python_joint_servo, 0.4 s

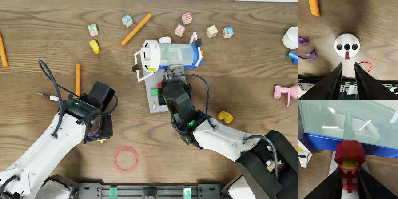R joints 37 93 34 26 25 15, 367 -59 100, 86 13 -49, 16 -99 2, 27. L joints -25 76 45 -57 1 -33, 188 162 75, 2 -2 -100, 15 -99 2, 29. Camera 40 33 856, 32 -3 -95, 0 -100 4
right.servo_j([0.648, 1.631, 0.602, 0.462, 0.430, 0.256])
right.gripper.move(0.027)
left.servo_j([-0.437, 1.332, 0.784, -0.993, 0.014, -0.578])
left.gripper.move(0.029)

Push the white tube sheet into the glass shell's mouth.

right.gripper.move(0.000)
left.servo_j([-0.422, 1.370, 0.691, -0.860, 0.032, -0.550])
left.gripper.move(0.027)
